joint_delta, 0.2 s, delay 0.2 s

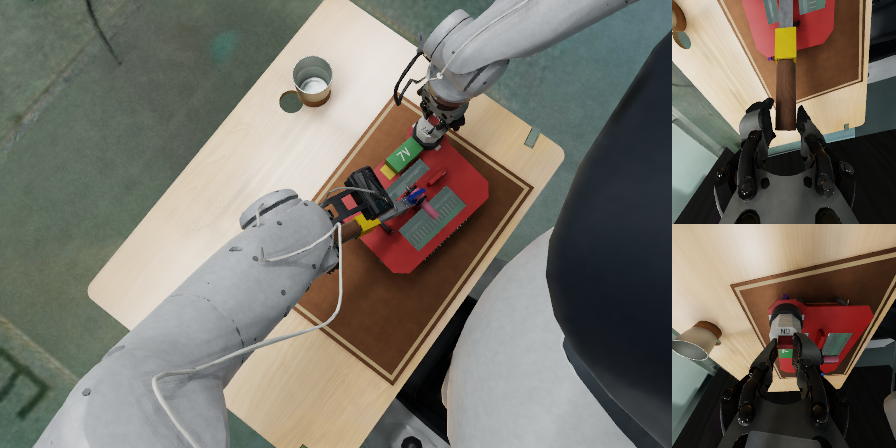R joints -12 -29 -24 -103 138 20 -50, 299 -289 138, 0 1 -100, -99 17 0, 20. L joints -27 -85 52 -102 12 -15 -21, 311 15 250, -3 -21 -98, -93 36 -5, 28. Camera 224 105 1109, 10 -14 -98, -80 -60 0

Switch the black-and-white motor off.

R498497500499500495498491 L500500500500500500500494
